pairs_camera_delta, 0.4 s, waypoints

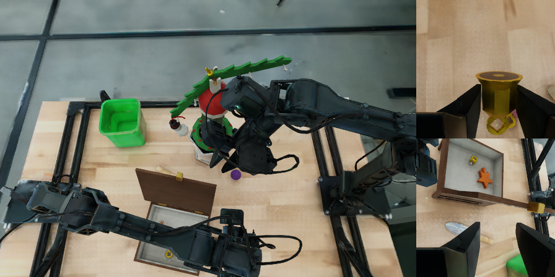R 26 63 574, -58 64 50, -81 -36 -47, 31. L 91 296 689, 48 28 83, -7 96 -29, 26. Camera 843, 1 -41 -91

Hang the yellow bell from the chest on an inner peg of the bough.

R: position x=+0 y=+0 z=+0 rotation rx=-0.1 ry=+0.1 rz=+0.1 grip=+1 | L: position x=-8 y=-23 z=+45 rotation rx=-11.9 ry=-8.5 rz=+1.3 grip=-13
